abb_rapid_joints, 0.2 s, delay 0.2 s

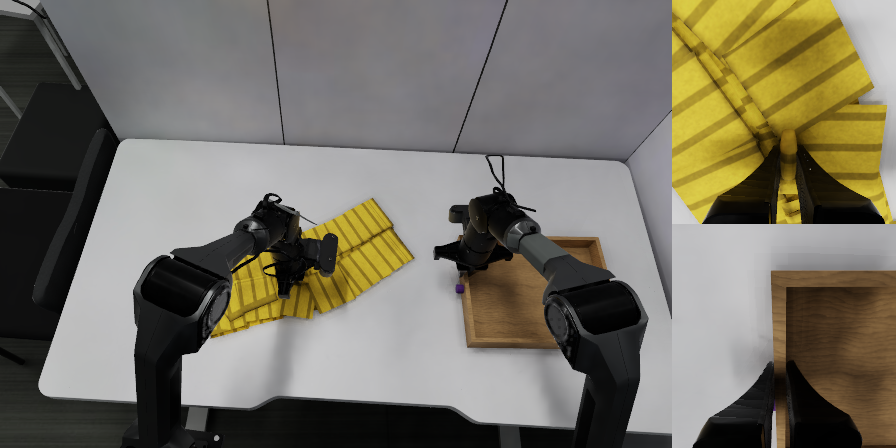R joints 20 123 -86 -1 59 16, 386 -182 34, -3 -1 -100, 5 -100 1, 8. L joints -21 118 -74 -6 48 77, 351 154 21, -2 -9 -100, -100 5 2, 12. Camera -50 50 960, 49 3 -87, 7 -100 0
T_ROB_R: MoveAbsJ [20.0,123.3,-85.8,-1.3,59.1,15.6], vmax, fine, tool0;
T_ROB_R: g_MoveTo 7.9;
T_ROB_L: MoveAbsJ [-21.2,117.8,-74.2,-6.1,48.5,76.9], vmax, fine, tool0;
T_ROB_L: g_MoveTo 11.6;

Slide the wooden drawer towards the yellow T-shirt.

T_ROB_R: MoveAbsJ [21.6,125.1,-88.5,-0.9,60.6,20.6], vmax, fine, tool0;
T_ROB_R: g_MoveTo 0.0;
T_ROB_L: MoveAbsJ [-21.1,118.3,-75.9,-6.7,49.9,80.8], vmax, fine, tool0;
T_ROB_L: g_MoveTo 0.0;
